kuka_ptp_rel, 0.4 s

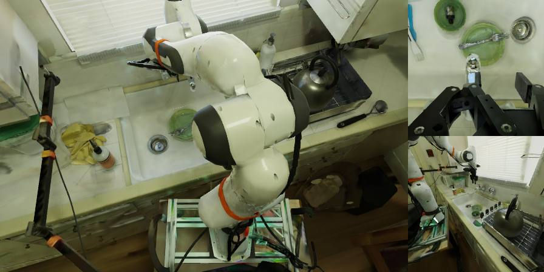R joints 22 -2 -1 -122 0 120 4, 497 186 260, -1 0 -100, -29 96 0, 49. Camera -174 107 1075, 45 0 -89, 0 -100 0

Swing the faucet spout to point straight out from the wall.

PTP_REL {A1 -0.02, A2 0.04, A3 -0.02, A4 0.06, A5 0.02, A6 0.00, A7 -0.04}
GRIP(49.5)
